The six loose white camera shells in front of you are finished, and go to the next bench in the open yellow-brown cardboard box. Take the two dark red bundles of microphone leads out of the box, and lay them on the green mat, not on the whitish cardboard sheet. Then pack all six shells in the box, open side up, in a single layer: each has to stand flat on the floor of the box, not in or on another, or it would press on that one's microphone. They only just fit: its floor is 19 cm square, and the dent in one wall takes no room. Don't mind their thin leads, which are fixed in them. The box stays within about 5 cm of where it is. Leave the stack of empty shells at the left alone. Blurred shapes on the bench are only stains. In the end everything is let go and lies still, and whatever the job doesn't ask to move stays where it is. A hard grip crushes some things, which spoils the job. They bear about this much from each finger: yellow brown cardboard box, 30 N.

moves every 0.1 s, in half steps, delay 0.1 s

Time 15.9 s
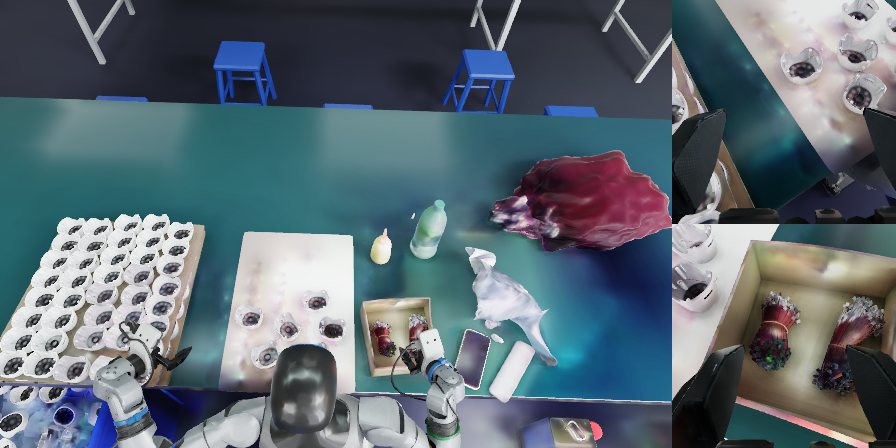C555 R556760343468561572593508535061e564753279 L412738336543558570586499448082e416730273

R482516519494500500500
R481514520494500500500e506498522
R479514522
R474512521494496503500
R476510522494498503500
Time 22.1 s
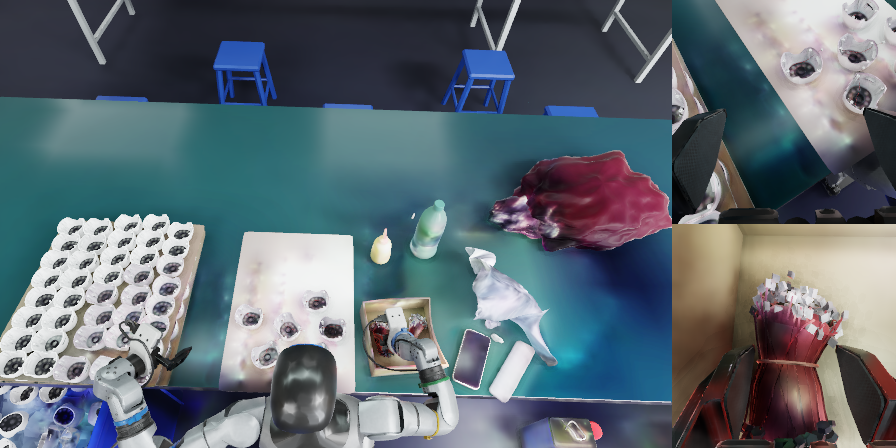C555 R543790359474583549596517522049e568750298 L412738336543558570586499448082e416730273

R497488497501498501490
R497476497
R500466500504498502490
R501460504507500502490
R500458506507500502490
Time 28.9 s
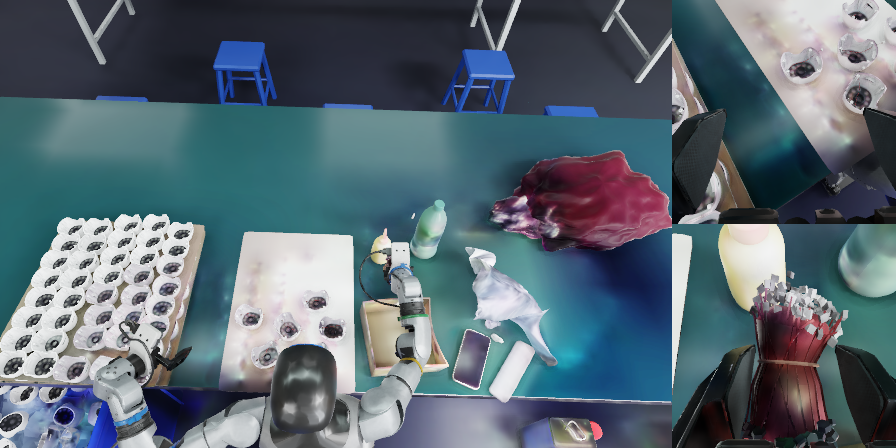C555 R553769405506573569600494497048e553735332 L412738336543558570586499448082e416730273

R498524510499498493490
R498522510499498493490
R498514507499498493490
R497512508500496494490
R495514507500496494490
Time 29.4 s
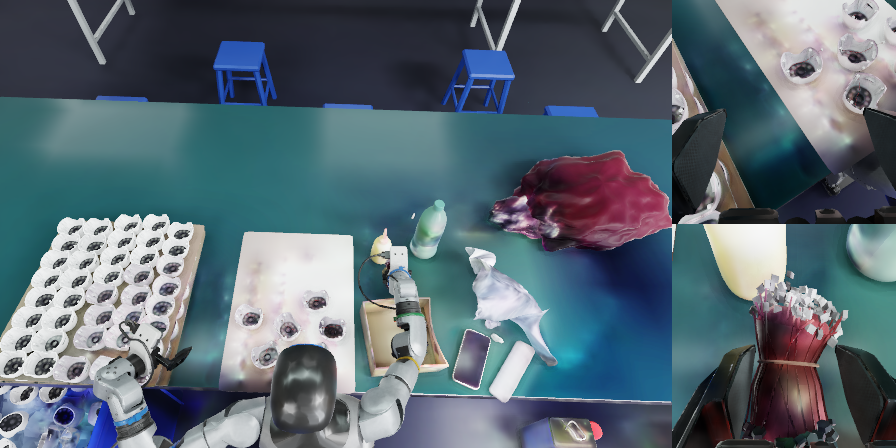C555 R554776405507575566600493497048e551736333 L412738336543558570586499448082e416730273

R494522505499496493490
R496522504499496493490
R497528503499496493490
R500528503499496493490
R498520504499496493490
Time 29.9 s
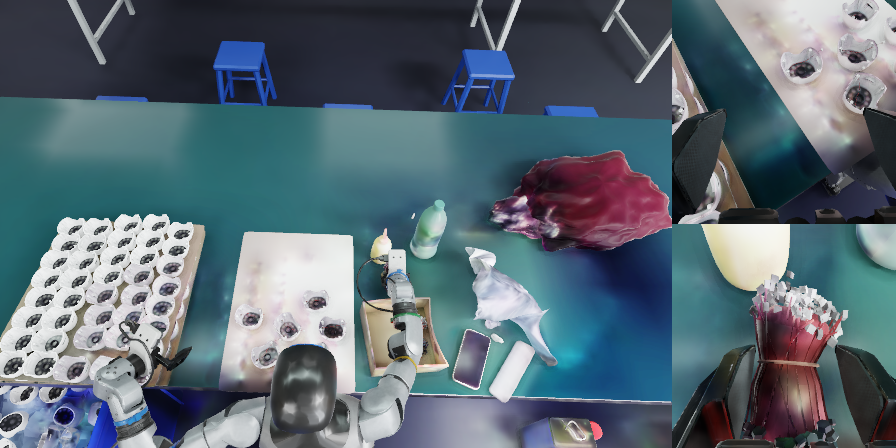C555 R553782405507576565600493497048e549738333 L412738336543558570586499448082e416730273

R500516503499496493490
R498514504499496493490
R495506507500496494490
R496504504500496494490
R495496507502494493490
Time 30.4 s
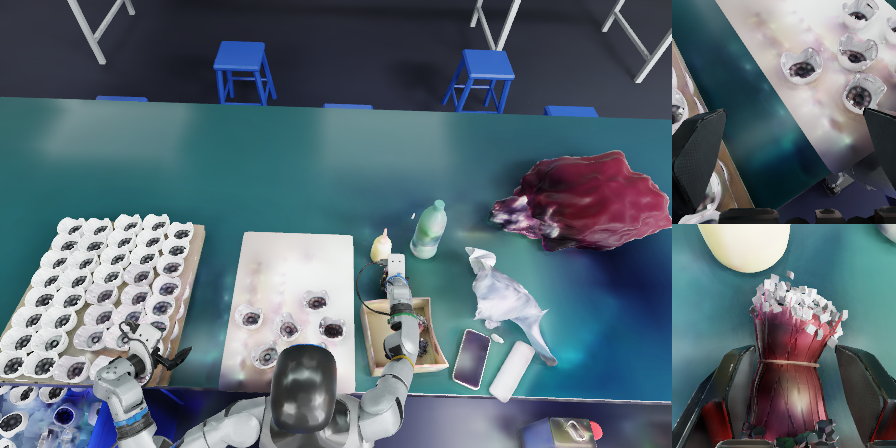C555 R554787404508577563600493496048e547739334 L412738336543558570586499448082e416730273

R492494510502494493490
R494496505502494493523
R495494507502496493523
R493492507503494494518
R496496504500496494500
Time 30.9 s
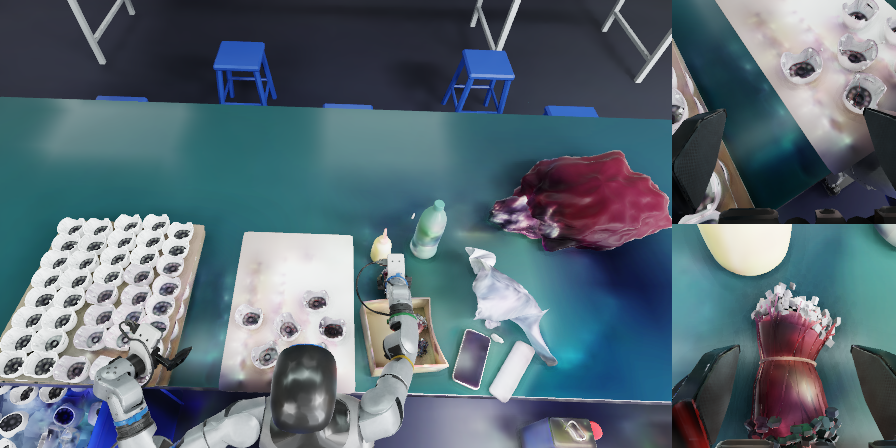C555 R553787405507576564600493497068e546739334 L412738336543558570586499448082e416730273

R496496504500496494500
hold
hold
R499486499
R499474499503500500500
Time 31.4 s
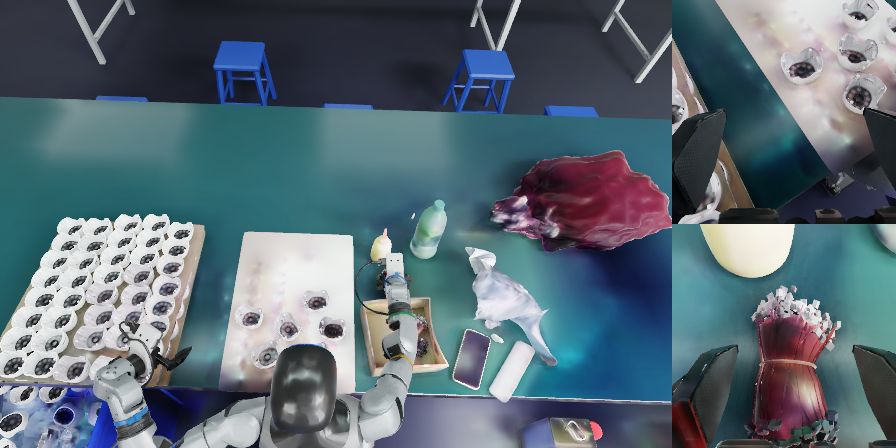C555 R553787405509576564599490498070e546738334 L412738336543558570586499448082e416730273

R494468497
R493468495503500506500
R496468496503500506500
R497468494
R496480496
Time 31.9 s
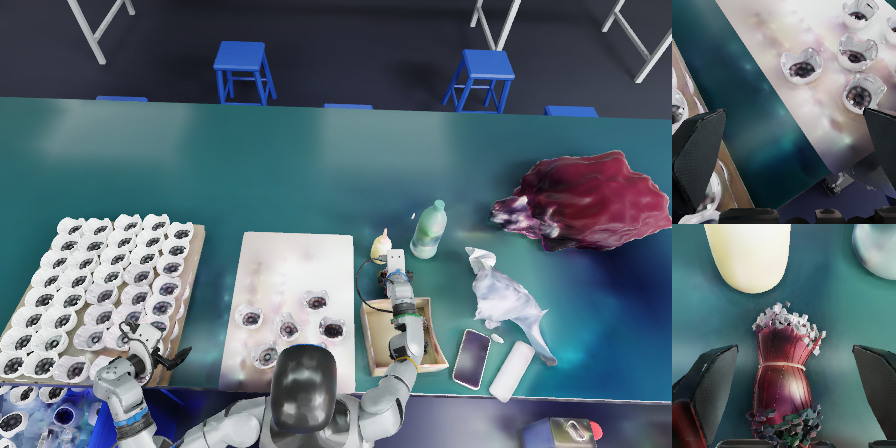C555 R553779405509574566599489499070e550738333 L412738336543558570586499448082e416730273

R496480496501500504500
R499476496504502504500
R499468496504502504500
R499466496504502504500
R499466496
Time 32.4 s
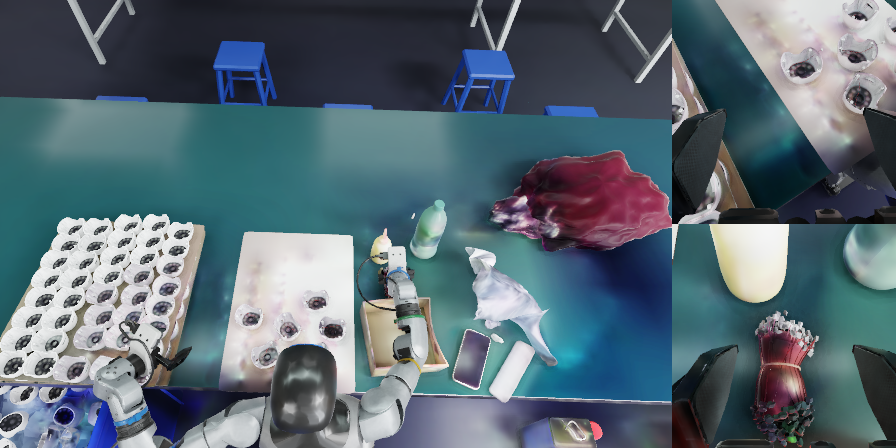C555 R553774405509573568599489499070e552737332 L412738336543558570586499448082e416730273

R497464497505500506500
R499476499
R497486500
hold
R500496500
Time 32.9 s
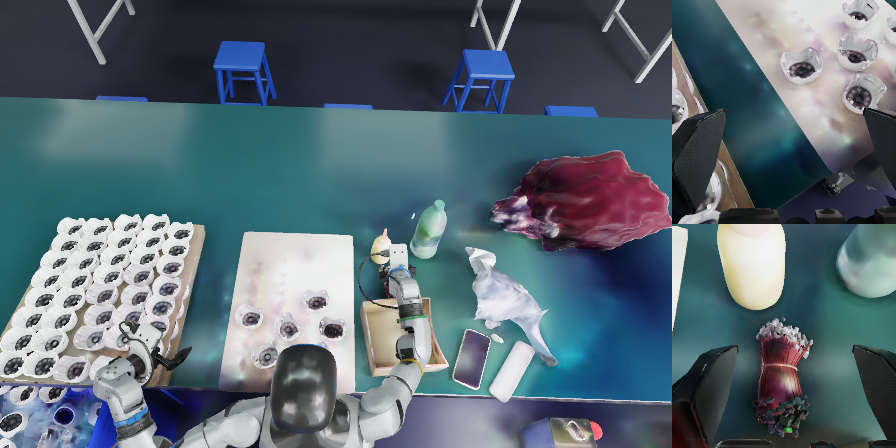C555 R553769404508571569599489499070e554736331 L412738336543558570586499448082e416730273

hold
hold
hold
hold
hold
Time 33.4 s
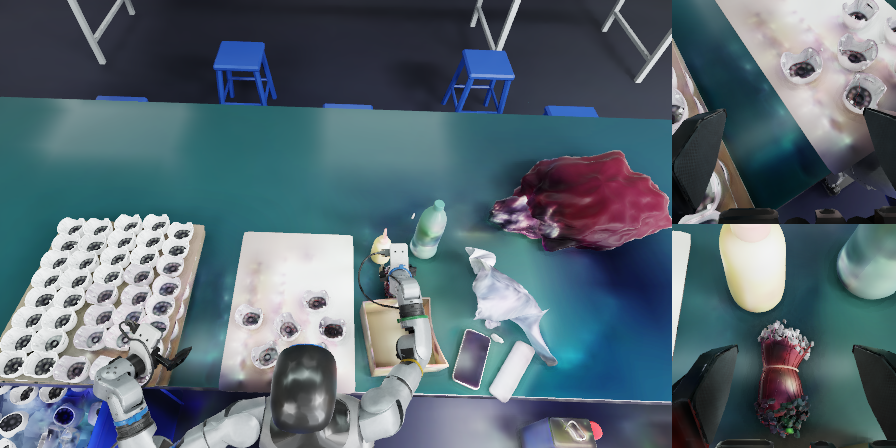C555 R553768404508571570600491498070e554736331 L412738336543558570586499448082e416730273

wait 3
R500502497e501502499
R503506492500500503500e506508492
R505510482501502507500e515518484
R510512475504504510500e523526471
R512510465506504513500e529532460
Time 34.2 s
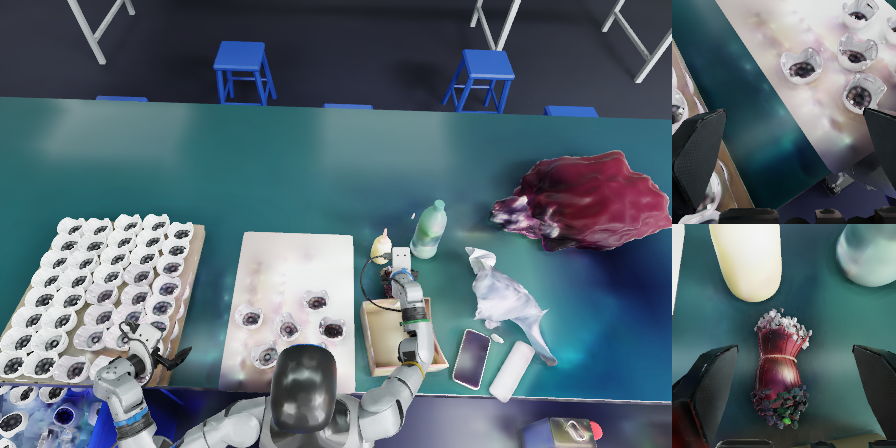C555 R555771401507572569600494497070e556738328 L412738336543558570586499448082e416730273

R518502457509504513500e533534451
R524494449512506510500e535534441
R528484442514506506500e536530432
R528474436514506503500e535524428
R530466432514504498500e533516424
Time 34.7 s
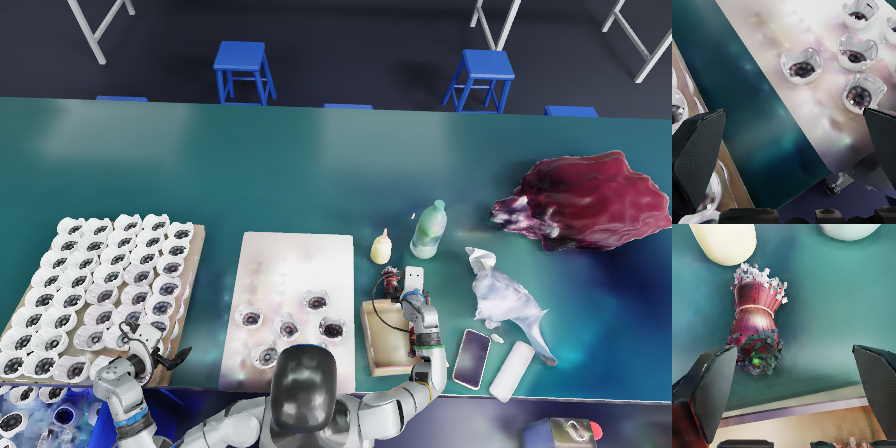C555 R562775388506570571600501491070e563746315 L412738336543558570586499448082e416730273

R528462426515504492500e529510422
R523460425512502486500e525502420
R518458427511500485500e522496426
R512458433508498482500e517490433
R504464439507496480500e513488443
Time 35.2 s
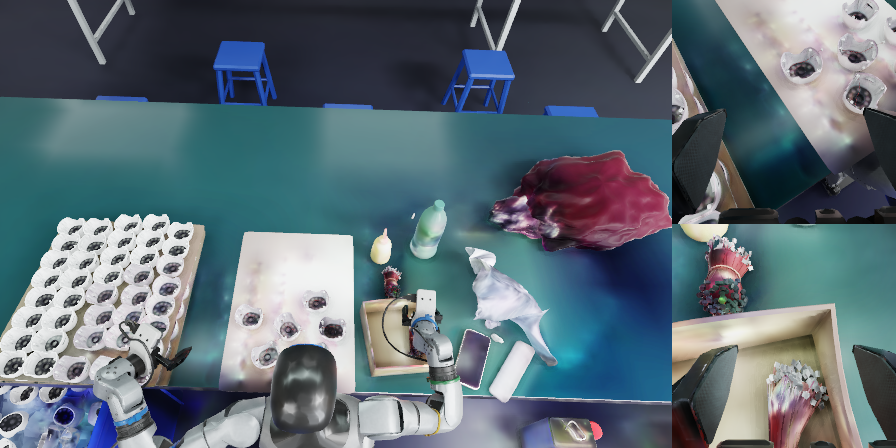C555 R568769371514565575599493488070e570747298 L412738336543558570586499448082e416730273

R500470449505494482500e509486451
R499478460503496486500e507488464
R501484475502498490500e504492478
R502492487e502496490
R505498493
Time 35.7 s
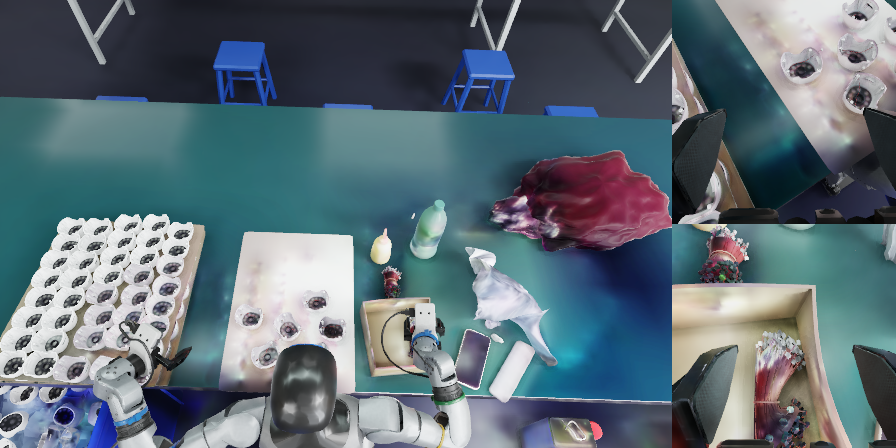C555 R568764362518561577598483491070e571745289 L412738336543558570586499448082e416730273

R506504495
R507504496
R507504496
R507504496
R507504496
R506502497
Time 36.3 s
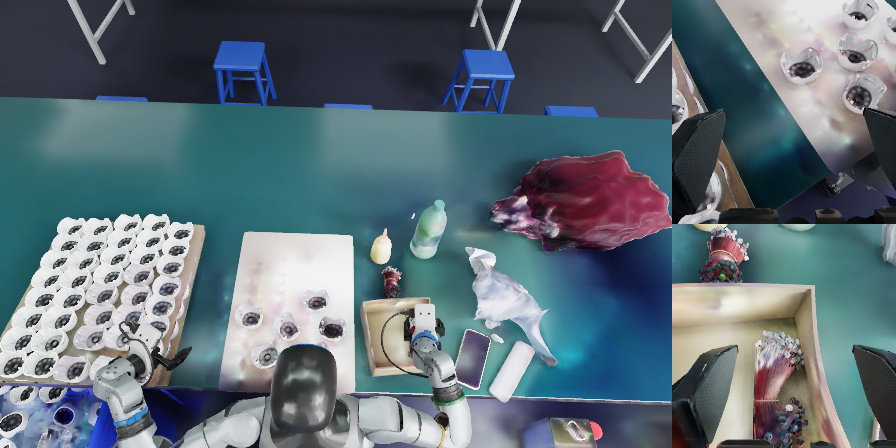C555 R568764361518561577598482491070e571745289 L412738336543558570586499448082e416730273

hold
hold
hold
R500512497494504500491
R502524496489510499491
R497536494483512502495
